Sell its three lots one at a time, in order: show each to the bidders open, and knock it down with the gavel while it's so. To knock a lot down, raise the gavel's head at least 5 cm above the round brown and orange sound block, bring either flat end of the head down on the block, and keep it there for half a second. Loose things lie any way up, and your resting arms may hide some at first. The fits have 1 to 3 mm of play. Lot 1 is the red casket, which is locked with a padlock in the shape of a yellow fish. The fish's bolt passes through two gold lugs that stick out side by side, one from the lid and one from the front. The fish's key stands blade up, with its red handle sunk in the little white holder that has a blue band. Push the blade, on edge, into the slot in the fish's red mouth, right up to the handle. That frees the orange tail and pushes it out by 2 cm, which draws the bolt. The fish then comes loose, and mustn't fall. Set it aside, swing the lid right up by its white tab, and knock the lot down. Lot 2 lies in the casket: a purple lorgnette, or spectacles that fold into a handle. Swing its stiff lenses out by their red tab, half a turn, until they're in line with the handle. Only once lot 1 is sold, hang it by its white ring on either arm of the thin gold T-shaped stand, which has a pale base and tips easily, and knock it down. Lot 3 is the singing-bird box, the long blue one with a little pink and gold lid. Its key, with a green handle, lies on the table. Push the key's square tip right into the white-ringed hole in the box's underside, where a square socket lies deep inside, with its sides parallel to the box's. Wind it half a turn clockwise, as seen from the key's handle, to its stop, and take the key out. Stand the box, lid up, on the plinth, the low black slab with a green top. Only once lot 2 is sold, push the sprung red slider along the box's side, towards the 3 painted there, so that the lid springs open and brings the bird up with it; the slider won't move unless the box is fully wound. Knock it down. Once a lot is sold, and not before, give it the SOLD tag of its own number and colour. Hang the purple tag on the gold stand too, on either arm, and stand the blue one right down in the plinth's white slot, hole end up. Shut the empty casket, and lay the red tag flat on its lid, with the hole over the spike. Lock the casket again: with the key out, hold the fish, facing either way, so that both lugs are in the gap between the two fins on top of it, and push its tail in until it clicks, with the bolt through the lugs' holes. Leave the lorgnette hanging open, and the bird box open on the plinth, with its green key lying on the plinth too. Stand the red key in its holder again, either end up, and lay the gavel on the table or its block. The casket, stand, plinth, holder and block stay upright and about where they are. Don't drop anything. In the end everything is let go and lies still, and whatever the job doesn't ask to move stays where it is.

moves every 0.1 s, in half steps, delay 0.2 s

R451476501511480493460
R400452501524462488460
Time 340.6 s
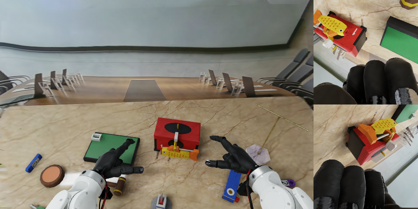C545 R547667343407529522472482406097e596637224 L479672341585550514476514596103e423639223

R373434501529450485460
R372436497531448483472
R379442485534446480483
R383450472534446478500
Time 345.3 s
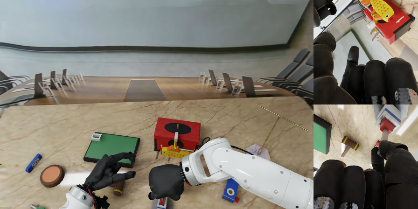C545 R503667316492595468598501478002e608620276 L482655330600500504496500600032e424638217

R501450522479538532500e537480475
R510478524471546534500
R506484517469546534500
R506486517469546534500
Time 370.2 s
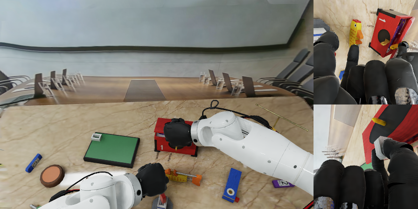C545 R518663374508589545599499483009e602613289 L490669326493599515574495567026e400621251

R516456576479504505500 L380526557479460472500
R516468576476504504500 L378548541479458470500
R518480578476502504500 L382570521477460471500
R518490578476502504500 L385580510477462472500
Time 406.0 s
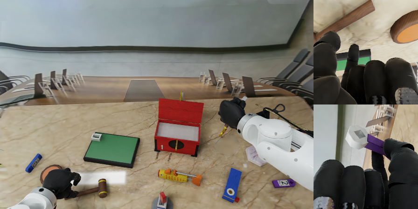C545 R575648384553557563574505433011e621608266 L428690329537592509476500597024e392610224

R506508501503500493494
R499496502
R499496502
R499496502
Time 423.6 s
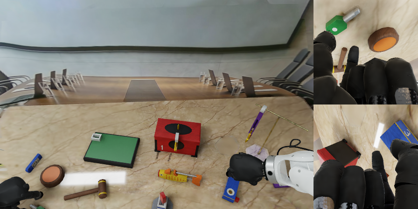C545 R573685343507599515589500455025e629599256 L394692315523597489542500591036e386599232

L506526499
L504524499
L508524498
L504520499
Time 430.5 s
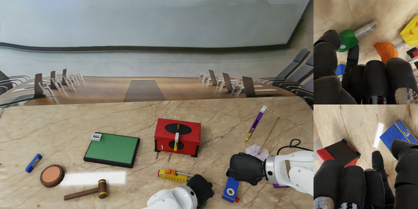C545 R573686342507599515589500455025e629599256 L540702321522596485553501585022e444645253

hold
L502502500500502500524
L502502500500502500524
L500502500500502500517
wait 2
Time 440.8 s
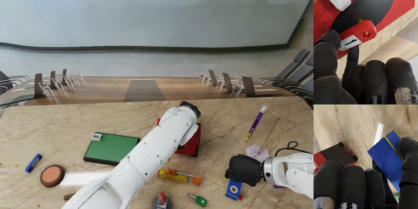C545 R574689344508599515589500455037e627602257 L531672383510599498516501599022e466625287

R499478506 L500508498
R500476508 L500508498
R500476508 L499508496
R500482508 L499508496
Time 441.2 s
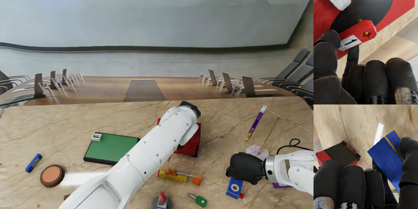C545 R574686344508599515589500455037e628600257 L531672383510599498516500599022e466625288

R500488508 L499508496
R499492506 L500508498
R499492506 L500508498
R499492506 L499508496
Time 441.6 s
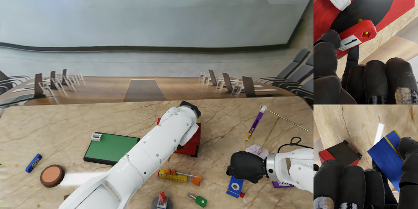C545 R574685344508599515589500455037e628599256 L531672383510599498516500599022e466625288

R501492506 L499508496
R501494506 L499508496
R501496504 L499508496
L499508496
L499508496
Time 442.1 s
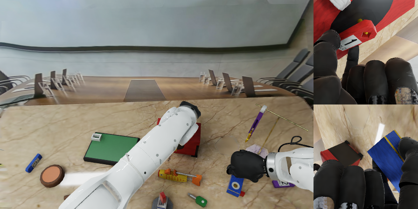C545 R574684345508599515589500455037e629599256 L531672383510599498516500599022e465625288

L499508496
L499502496
L499498496500502498490
L499498496499502494490
L498500499498502492490
L498502499498500490490
L498506499499500486490
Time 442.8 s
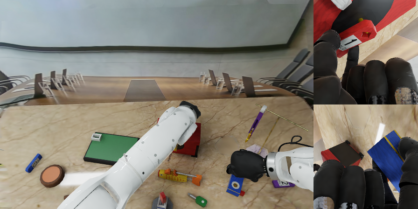C545 R574684345507599516589500455037e629599256 L532672382513599497517500598022e464626287

L498508499499500486490
L497510497497500486490
L498508499497500486490
L498508499496500484490
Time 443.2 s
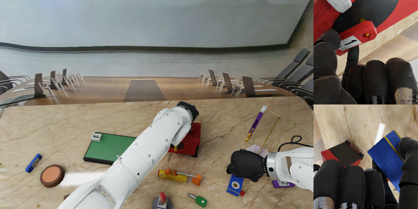C545 R574684345507599516589500455037e629599256 L531672382523597496517500598022e462627286

L497508497496500484490
L497508497497500486490
L498508499496500493490
L498508499
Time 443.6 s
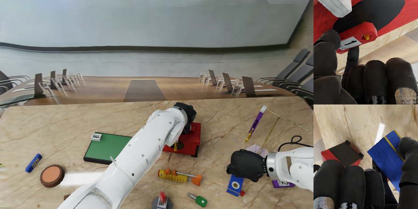C545 R574684345507599515589500455037e629599256 L531672382533594495517499598022e461629285

L498506499
hold
hold
L500502498500500500540
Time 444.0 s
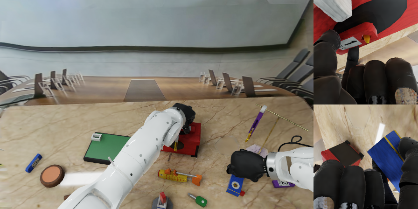C545 R574684345507599515589500455037e629599256 L531673382534594494518500598022e460629284

L500502498500500500540
L500502498500500500531
L500500500500500500507
hold
hold
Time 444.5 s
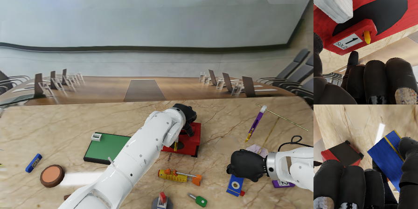C545 R574684345507599515589500455037e629599256 L531673382534594493518500598056e460629284

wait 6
L483458496500498490500
L467418489499494480500
R450488506487512513490 L430432483499490459500
R399476509473524527490 L409472472495488442500
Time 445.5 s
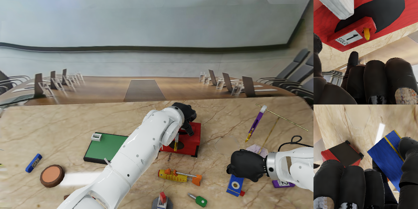C545 R574684345507599515589500455037e628601257 L529665381541591493516500599057e456632280

R366464515473526533490 L384502468492484438500
R372466516472526531490 L387502467492484438500
R374466513473526533490 L391500466492484438500
R374464513473526533490 L389502466492484438500
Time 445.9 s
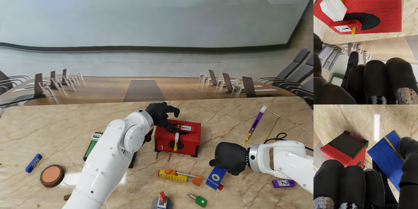C545 R552679347488599494577506437037e623609262 L511659375577564495508498600057e445640267

R376466513472528531490 L391500466492484440500
R374466515472528531490 L392502468490484441500
R374466513471528534490 L394504467490484439500
R374466513471528534490 L394504467490484439500
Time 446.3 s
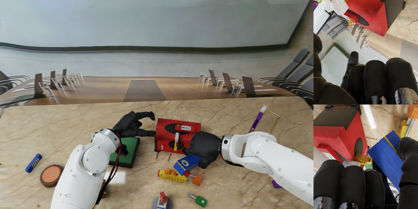C545 R524672350459589478558506419037e611621268 L488656367599517502498503600057e440645252

R378468512471528534490 L396504467490484439500
R376468513471528534490e409556515 L398504466492486438500
R378470512470528532490e402552513 L400504466492486438500
R376472506468528532490 L402504467490486441500
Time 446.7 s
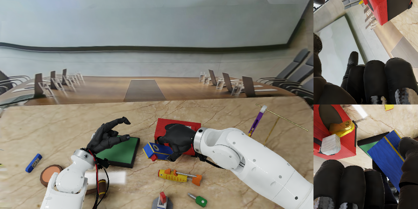C545 R502666353438573472541501409037e597630273 L470654362597476510492510599057e439646244

R376476506467530532490 L404502465490486439500
R376474506469528534490 L405502465492486438500
R376476504469528534490 L446508478494492464500
R376476506467528532490 L486510493496498491500
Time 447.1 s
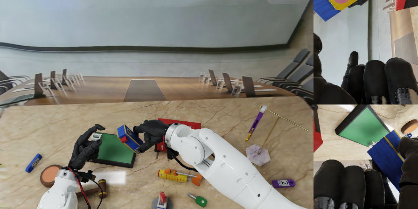C545 R474659356415547475520486403037e574638275 L448653355573436522489520597057e441647240

R424488501480516519490
R477498497495504505490
R504506499
R501506496
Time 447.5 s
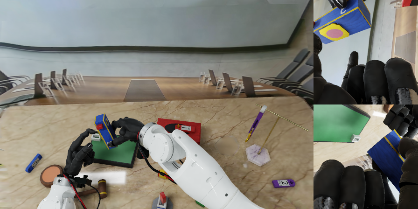C545 R461656356408534479513477404037e562640275 L447654354572434523489522597057e441647238

R499504496
R499504496
hold
hold
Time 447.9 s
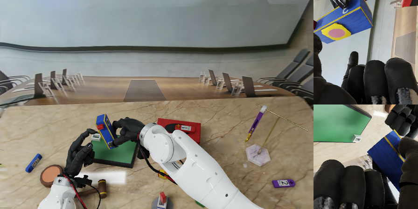C545 R462656356408534479513477404037e562640274 L448654354572434523489522597057e442647238

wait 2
L518486506
L536472512500500498500
L542466513
L539470509501500496500
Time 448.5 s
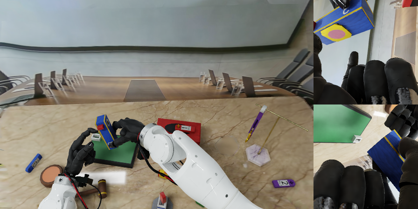C545 R462657356408534479513477404037e562640274 L452650356572434523489522597057e443647238

L531472509
L530474507
L517484504
L506494501
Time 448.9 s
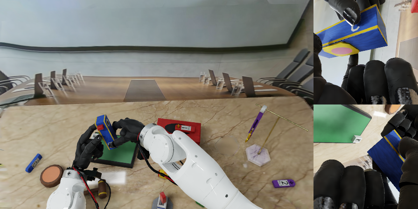C545 R462657356408534479513477404037e562640274 L457646358571433523489522597057e446648237

hold
hold
L500500500500500500460
L500500500500500500460
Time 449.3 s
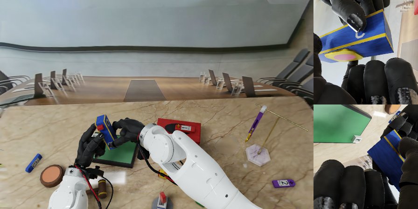C545 R461657356408534479513477404037e562640274 L458645358570433523489522597047e447648237

L500500500500500500466
L500500500500500500466
L500500500500500500466
hold
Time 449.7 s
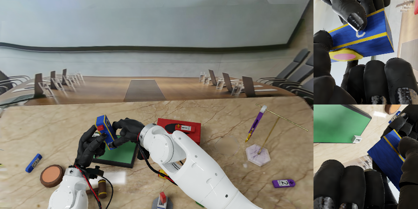C545 R461657356408534479513477404037e562640274 L458645358570433523489522597037e447648237

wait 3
R500500500500500500521
R500500500500500500521
R500500500500500500517
hold
hold
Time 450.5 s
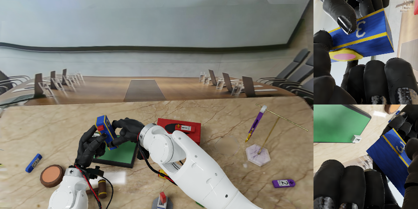C545 R461656356408534479513477404050e563640274 L458645358570433523489522597037e447648237

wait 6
R553488506
R603474511
R625492491501508496500
R615516457503510495500
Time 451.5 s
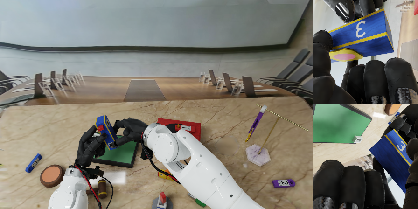C545 R474654357408535480512476404050e571641270 L458645358570433523489522597037e447648236

R609538431501508494500 L521494468482514492490
R610540433501508494500 L541490437463528482490
R608540434502512491500 L555486417461534480490
R608544434504514489500 L555488419461534480490
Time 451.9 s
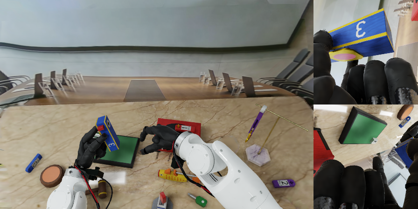C545 R497661345409539487505477403050e589641255 L463644351567431527504539592037e446647229

R605552432505520485500 L553498445461534480490
R604560435504526481500 L550508468459534481490
R598566434505530478500 L549520499458532479490
R596570435506534474500 L548528520460532479490
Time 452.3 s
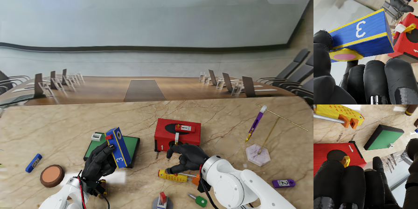C545 R516670335413549500489481402050e600636238 L472644342564430532528560575037e444646221

R591574433504534474500 L547532534462534478490
R589574434504536474500 L546536540460534479490
R592576435506536472500e480480416 L527520527477520489490
R591578433506536472500 L509504512495506497490
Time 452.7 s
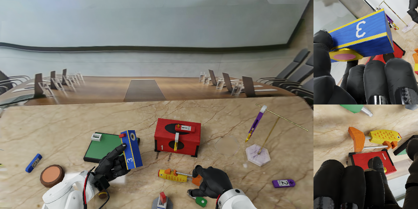C545 R536683324427563525462492408050e604631221 L481651347561431538553572545037e441646229

R555550456501522485500
R518520481497508497500
R502498501 L503498497
L503498497
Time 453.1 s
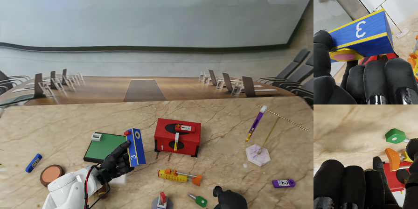C545 R547693315440571537447499415050e601628211 L482652349561431538555572542037e440647234

hold
hold
R486514511500500500490
R476526522502502500490
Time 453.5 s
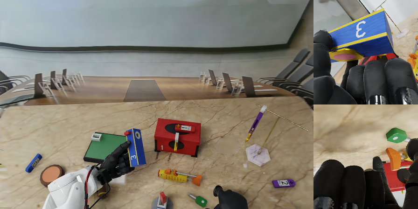C545 R547693315440571537447500415050e600629211 L482652348561431538555572542037e440647234

R480520521
R483516516
R485518516
R483516516
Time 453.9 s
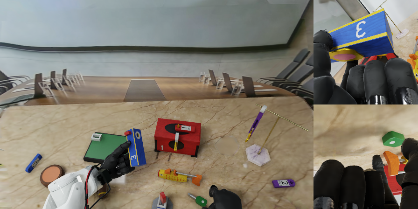C545 R544697318440571538446500416043e596633213 L482652348561431538555572542037e440647234

R487512513
R488508511
R490510511
R490508511e480512503
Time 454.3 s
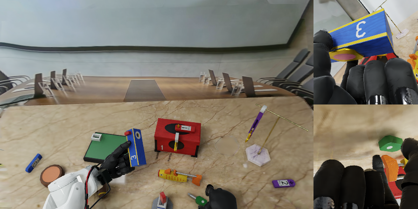C545 R541701320441571538446500416043e593636215 L482652348561431538555572542037e440647233

R490508509e480510503
R492510508
R496506507
R496500507
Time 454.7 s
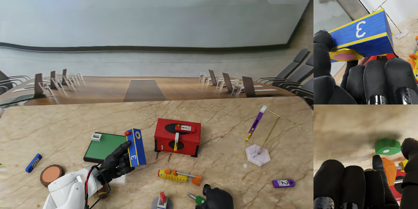C545 R540703321441571538446500416043e591637215 L482652348561431538555572542037e440647233

R497498505
R497498503
R497498503
R497500503
R499500502
hold
